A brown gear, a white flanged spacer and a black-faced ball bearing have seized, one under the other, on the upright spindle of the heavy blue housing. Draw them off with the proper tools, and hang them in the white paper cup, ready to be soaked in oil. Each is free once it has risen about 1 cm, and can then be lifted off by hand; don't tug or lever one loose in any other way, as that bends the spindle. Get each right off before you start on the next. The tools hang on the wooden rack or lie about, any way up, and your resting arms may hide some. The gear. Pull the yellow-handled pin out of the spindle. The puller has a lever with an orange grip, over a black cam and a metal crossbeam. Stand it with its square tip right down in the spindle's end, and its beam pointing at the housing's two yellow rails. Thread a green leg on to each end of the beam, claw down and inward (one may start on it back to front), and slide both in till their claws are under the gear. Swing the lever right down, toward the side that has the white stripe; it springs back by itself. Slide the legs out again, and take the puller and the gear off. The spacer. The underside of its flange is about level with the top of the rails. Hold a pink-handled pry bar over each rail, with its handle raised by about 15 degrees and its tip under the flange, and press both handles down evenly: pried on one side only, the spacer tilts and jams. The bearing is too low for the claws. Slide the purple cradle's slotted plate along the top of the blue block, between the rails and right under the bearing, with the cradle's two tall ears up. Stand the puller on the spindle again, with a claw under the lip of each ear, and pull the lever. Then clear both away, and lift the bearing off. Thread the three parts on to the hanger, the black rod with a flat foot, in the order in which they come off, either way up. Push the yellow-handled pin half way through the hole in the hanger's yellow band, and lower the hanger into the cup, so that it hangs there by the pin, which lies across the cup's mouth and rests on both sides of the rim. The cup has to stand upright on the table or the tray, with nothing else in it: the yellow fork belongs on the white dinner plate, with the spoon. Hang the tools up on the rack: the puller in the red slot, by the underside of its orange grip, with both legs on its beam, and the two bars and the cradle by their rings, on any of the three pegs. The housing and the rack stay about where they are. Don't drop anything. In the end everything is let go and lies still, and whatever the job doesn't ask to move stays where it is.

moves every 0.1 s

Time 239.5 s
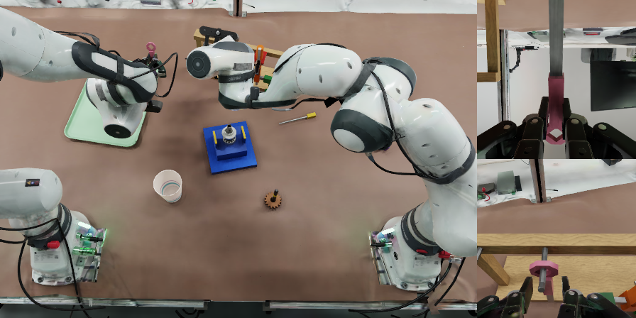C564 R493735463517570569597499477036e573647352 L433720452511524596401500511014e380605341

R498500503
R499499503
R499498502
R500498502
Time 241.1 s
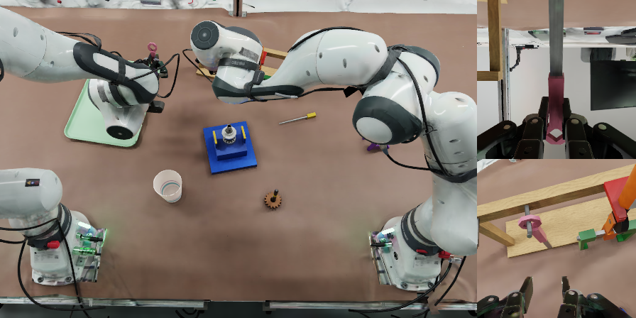C564 R490730441504592540588515455036e582633350 L435720451511523597401501511014e381606342

R533494415463520527527 L565518501
R532495413463519526526 L576522503
R532495412464518526514 L578526505
R531495413465518525500 L570527507
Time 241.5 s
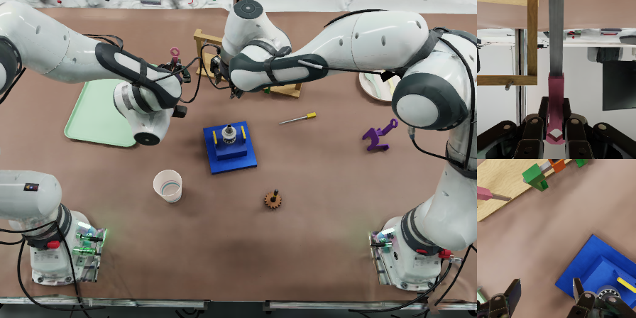C564 R493729423482598507572518433062e594622350 L452722449512522597401502512014e384610351

R532495414466518525500 L561526508
R531499424469517522500 L547522514
R529503433472516520500 L536518519
R523513452478512515500 L524513525
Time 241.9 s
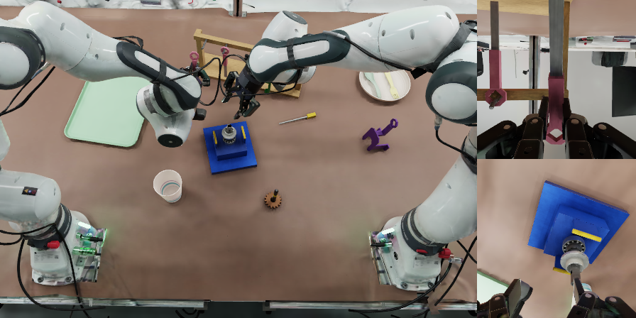C564 R497729403454586479553508416063e606615349 L467728450512523597401503512014e389618362

R515522466483510512500 L516510528
R505525474490506507500 L511507523
R494526477494503504500 L510506515
R487525477497500502500 L510505508
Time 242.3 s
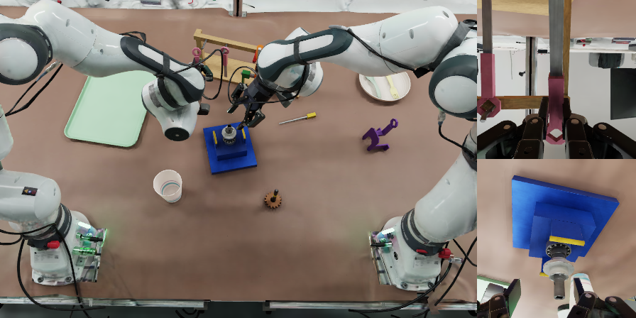C564 R499737397443577473544501410063e608616352 L469730456509524597400503509014e390622367

R483522477 L511503504500502502490
R487514482 L510502503500502502490
R490506486 L509502504500502502490
R492500490 L508502504500502502490
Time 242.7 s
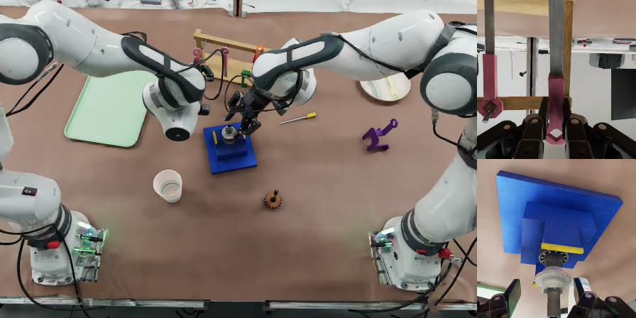C564 R497742394443577472544500410063e606619355 L469730456509524597400503509014e390622367

R494496491 L508502504500502502490
R495496490 L508502504500502502490
R496497490 L508502504500502502490
R496497489 L508502504500502502490
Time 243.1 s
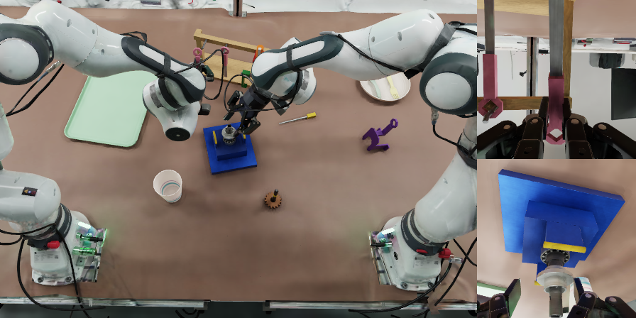C564 R496742395442577472544500410063e606619355 L470730456509524597400502509014e390622367

R496497489 L508503504500502502490
R496497489 L506503503
R496497489 L504503502
R496497489 L502503502
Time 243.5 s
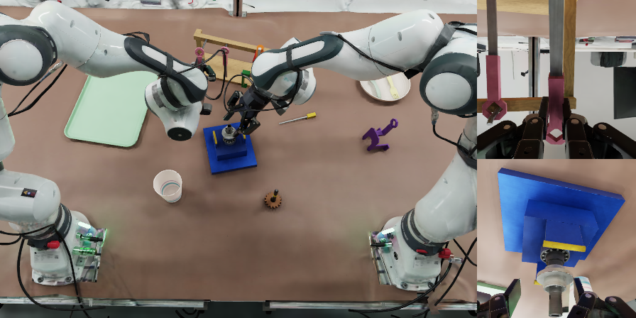C564 R496742394442577472544500410063e606619355 L471730457510523597400501510014e392623367

R497498490 L502502501
R499499492 L502502501
R501499495 L502501501
R503500498 L502501501
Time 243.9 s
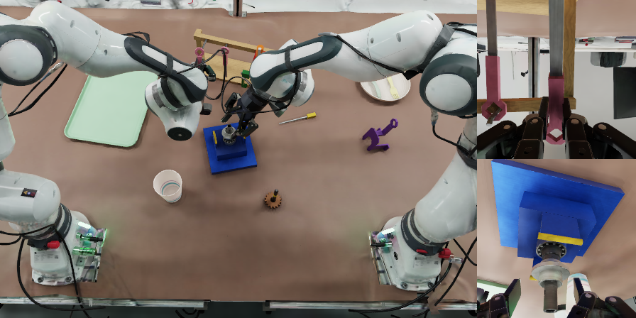C564 R494741392442576471545500411063e605619354 L471730457510523597400501510014e392623367

R504500499 L502501501
R504500499 L502501501
R504500499 L502502501
R504500499 L501501501
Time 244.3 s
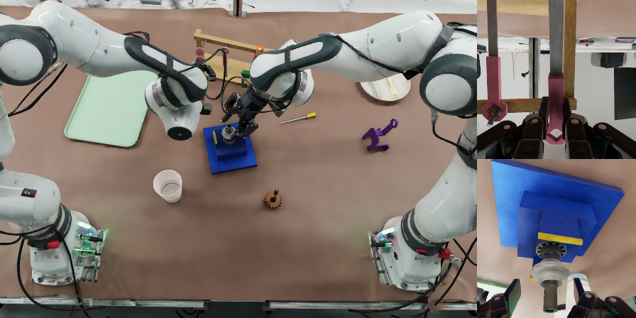C564 R494741392442576471545500411063e605619354 L471730457510524597401501510014e392623367

R504500499
R504500500
R503499500
R503499500
R503498501
R503498501
R502498501
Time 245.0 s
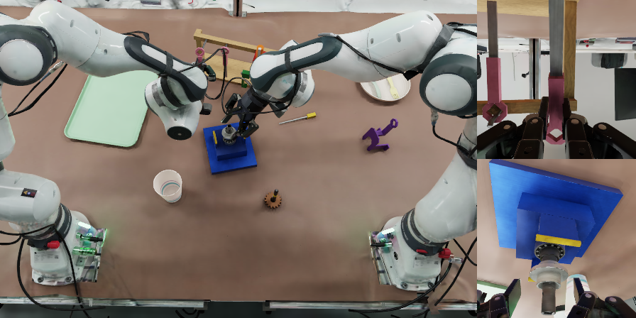C564 R495742392442576471545500411063e605619354 L471730457510524596401501510014e392623367

R502498501
R502498501
R502498501
R502498501
R502498501
R502498500
R502498500
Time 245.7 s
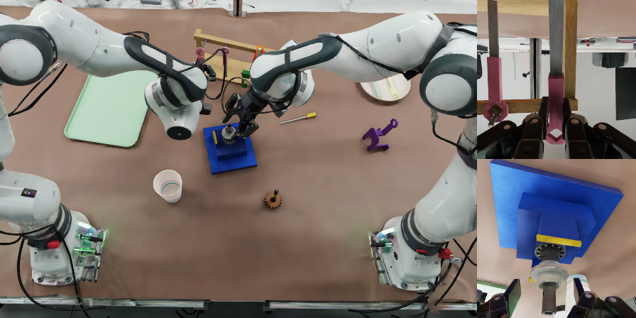C564 R495742392442576471545500411063e605619354 L471730457511524596401501511014e392623367

R502498500500500499460 L500501502
R502498500500500499460 L501502505498500500490
R502499500500500499460 L502502508
R503499500500500499460 L502502510497500501490
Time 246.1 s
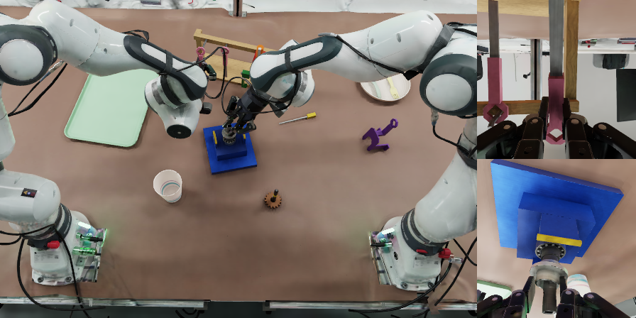C564 R495742392442576471545501411029e605619354 L472730458511525596401501511014e392623367

R503499500500500499470 L501502508
R503499500500500499471 L500503505
R503499500500500499471 L499503502
R503499500 L498503500
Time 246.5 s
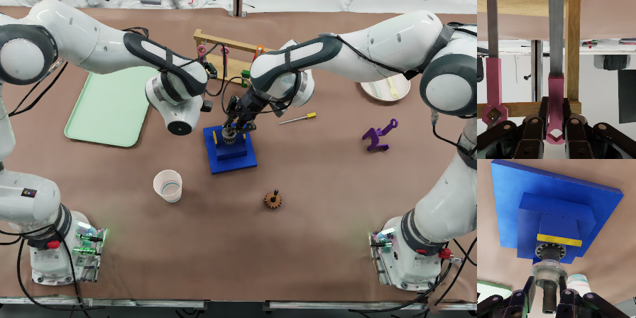C564 R495742392442576471545501411029e605619354 L473730460512526596401500512014e391624368

R502499499 L498502500
R502499499 L498501500
R502489499
R502479499
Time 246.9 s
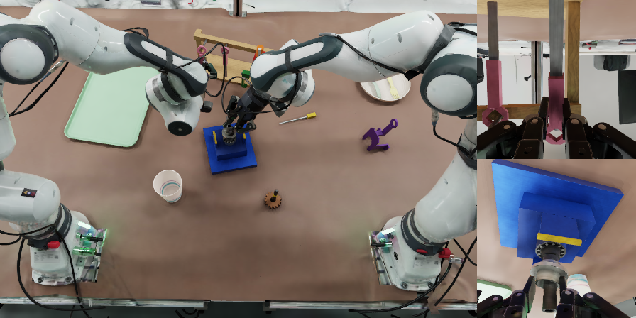C564 R495741392442576471545501411029e605619354 L473731459511526596401500512014e392624368

R502469499
R503463498
R503461498
R504461498
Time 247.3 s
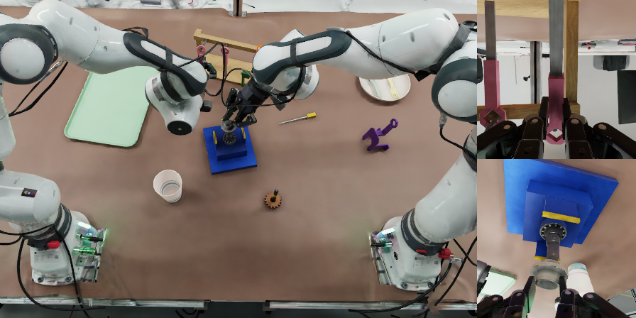C564 R494730392441576472545502411029e608614348 L472731460511526596401500512014e391624368

R511465489499498498490
R518469481498495498490
R532471463498490498490
R544472449498486498490
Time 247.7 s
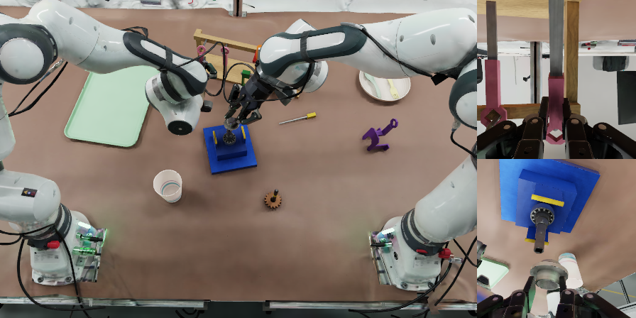C564 R498721386443575467551501414029e612609340 L472731460511527596401500511014e391624368

R554478437499482499490
R559484429499481501490
R561494426499480501490
R561501425500480502490
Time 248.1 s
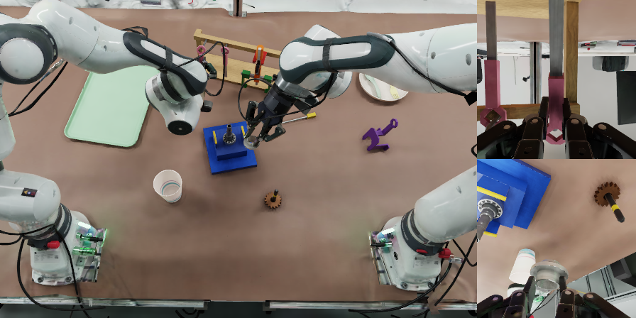C564 R512717369450575456565499424029e618603326 L472731460511527596401500511014e391624368

R555515432500481502490
R550525438500482502490
R539532449499484502490
R530534457499486502490
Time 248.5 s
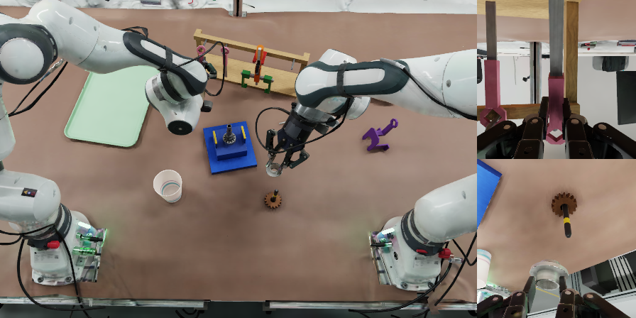C564 R530725348459574447579499439029e622601314 L472731460511527596401500511014e391624368

R517531470499489502490
R507529480499492502490
R498528490499496502490
R491529495499497502490
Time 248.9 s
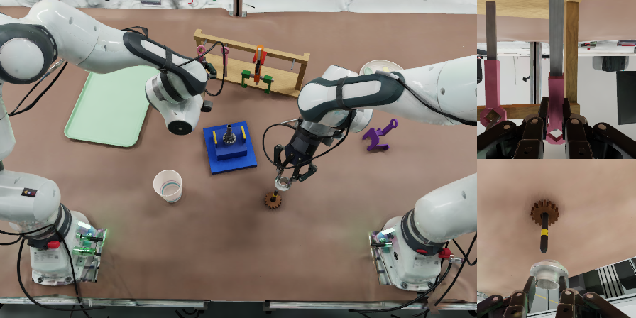C564 R536733342463575445583500444029e621601315 L472731460511527596401500511014e391624368

R489523497498498502490
R487516497498498502490
R486509498498499502490
R486504498498499503490
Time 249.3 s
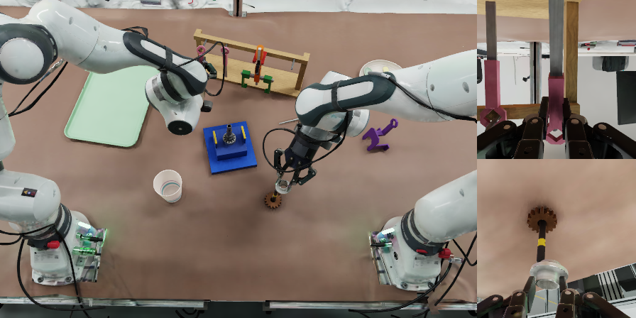C564 R537737342463574444583499445029e619602319 L472731460511527596401500511014e391624368

R485501499499499503490
R486501499499499502490
R486501499
R486501499
R486501499
R486501498
R486501498
